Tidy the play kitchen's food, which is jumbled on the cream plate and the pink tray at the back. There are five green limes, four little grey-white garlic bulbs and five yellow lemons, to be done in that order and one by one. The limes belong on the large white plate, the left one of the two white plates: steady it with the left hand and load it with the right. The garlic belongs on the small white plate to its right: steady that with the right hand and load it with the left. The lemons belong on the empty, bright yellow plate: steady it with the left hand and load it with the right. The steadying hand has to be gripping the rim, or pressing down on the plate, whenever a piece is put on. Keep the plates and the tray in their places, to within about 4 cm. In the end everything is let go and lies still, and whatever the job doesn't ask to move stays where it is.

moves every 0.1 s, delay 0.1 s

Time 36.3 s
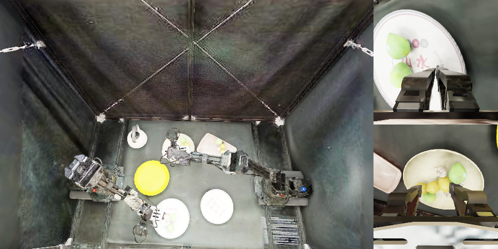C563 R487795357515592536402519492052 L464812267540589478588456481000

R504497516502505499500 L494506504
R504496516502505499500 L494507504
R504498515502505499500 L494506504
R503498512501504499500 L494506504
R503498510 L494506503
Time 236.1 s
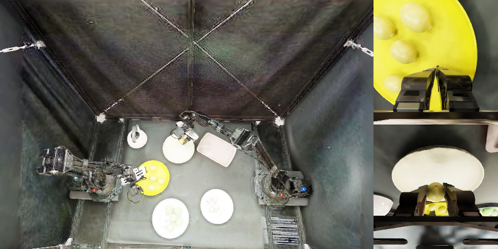C563 R490799372462583459571498430027 L435812321534594506585467540000

L489507498500500505500
L489507498500500505500
L489507499500500504500
L489507498499501504500
L489507499499501504500
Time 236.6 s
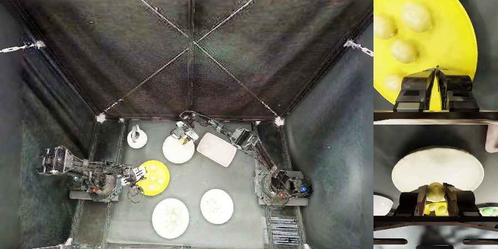C563 R490799372462583459571498430027 L435812321534594506585466540000

L489507498499500505500
L489507499500500505500
L489507499500500504500
R493498490500503500490 L489507498500500504500
R485496479501507500490 L489507498500500505500
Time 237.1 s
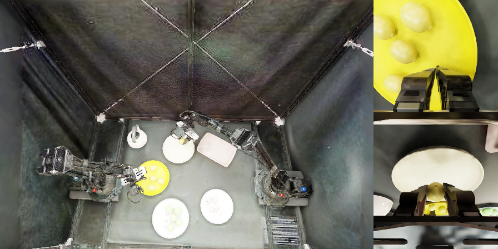C563 R490799372461583459570497428027 L435812321534594506585466540000

R478494469501510500490 L489507499500500505500
R474495462501510500490 L489507498499501504500
R474498460500511500490 L489507498499500504500
R476498463501512500490 L489507498499500505500
R476499465501514501490 L489507499500500505500
